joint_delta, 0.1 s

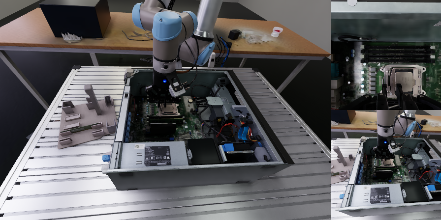R joints 55 -103 144 -131 -90 -35, 320 -64 74, 0 0 -100, 1 100 0, 22. Camera 732 -108 506, -65 10 -75, 7 100 7

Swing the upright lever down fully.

R500503487521492500478
